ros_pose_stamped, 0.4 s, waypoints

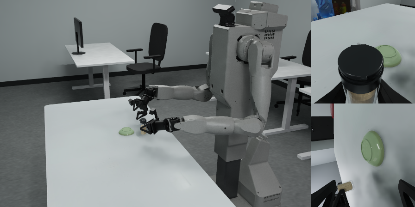R 610 -199 85, 68 57 -46, -36 -29 -89, 85. L 642 41 96, 69 -67 -27, -70 -72 -1, 38. Base. Camera 1201 1732 894, -33 -88 -34, -94 35 0
right_pose: {position: {x: 0.6100, y: -0.1992, z: 0.0855}, orientation: {x: -0.774, y: 0.363, z: -0.220, w: 0.470}}
right_gripper: {position: 0.0850}
left_pose: {position: {x: 0.6422, y: 0.0415, z: 0.0955}, orientation: {x: 0.736, y: -0.303, z: 0.562, w: 0.225}}
left_gripper: {position: 0.0382}
base: {forward: 0.0000, left: 0.0000, turn_left: 0.000}

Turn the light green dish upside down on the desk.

right_gripper: {position: 0.0861}
left_pose: {position: {x: 0.6811, y: -0.0705, z: 0.0885}, orientation: {x: 0.737, y: -0.306, z: 0.557, w: 0.229}}
left_gripper: {position: 0.0266}
base: {forward: 0.0000, left: 0.0000, turn_left: 0.002}
